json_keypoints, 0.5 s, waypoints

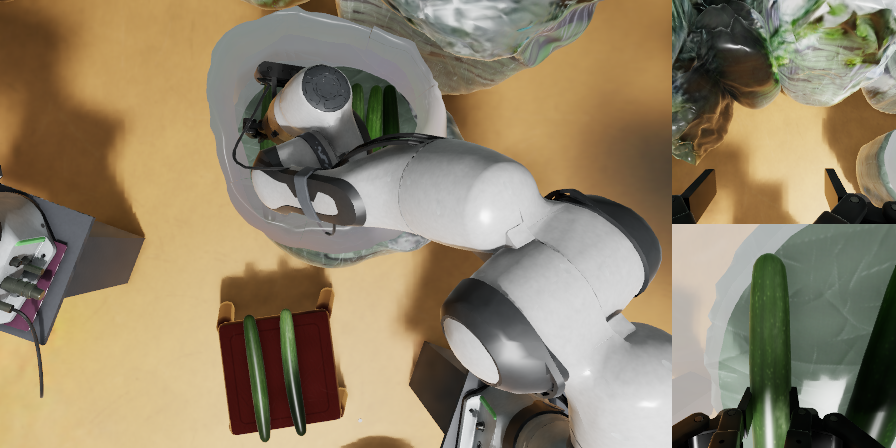R 336 124 409, -10 26 -96, 30 -91 -28, 32. L 350 536 888, 46 2 -89, 2 -100 -2, 88. Camera 169 -14 1431, 5 -4 -100, 35 -94 6
{"right": {"points": [348.2, 93.0, 524.4, 328.5, 147.9, 416.4, 344.0, 100.9, 402.0]}, "left": {"points": [294.7, 533.1, 994.3, 350.6, 481.8, 886.7, 349.0, 590.2, 888.7]}}

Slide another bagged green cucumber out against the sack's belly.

{"right": {"points": [349.2, 99.0, 529.6, 334.2, 141.1, 417.7, 340.5, 122.6, 411.8]}}
